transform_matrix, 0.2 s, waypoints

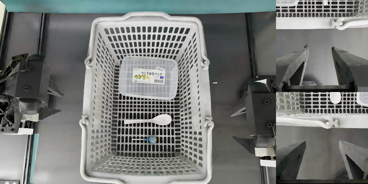R -121 -203 343, -1 43 -90, 100 1 -1, 42. L -76 197 334, 0 -41 -91, -100 -2 0, 32. Camera -161 -7 795, 24 4 -97, 3 -100 -3
right matrix: -0.004 1.000 -0.011 -0.121 0.903 0.008 0.430 -0.203 0.430 -0.009 -0.903 0.343; gripper: 0.042
left matrix: 0.015 -1.000 0.005 -0.076 -0.910 -0.016 -0.415 0.197 0.415 0.002 -0.910 0.334; gripper: 0.032

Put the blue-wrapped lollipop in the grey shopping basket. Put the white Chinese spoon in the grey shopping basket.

right matrix: -0.007 1.000 -0.002 -0.126 0.908 0.007 0.418 -0.207 0.418 0.002 -0.908 0.333
left matrix: 0.015 -1.000 0.004 -0.076 -0.910 -0.016 -0.415 0.197 0.415 0.003 -0.910 0.334
